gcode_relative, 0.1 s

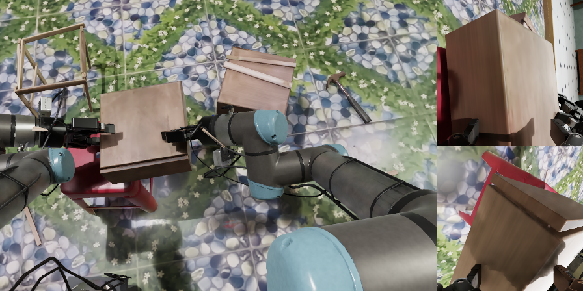R 455 111 387, 20 78 -60, -48 61 63, 88. L 436 282 400, 19 -82 -55, 5 -55 83, 88. Camera 124 -25 1156, 36 2 -93, 3 -100 -1

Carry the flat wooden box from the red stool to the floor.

T1 G91 G1 X-0.5 Y-2.0 Z0.0 A0.0 B0.0 C-0.4 S87.6
T2 G91 G1 X0.7 Y-2.2 Z-0.7 A0.0 B0.0 C-0.5 S87.5
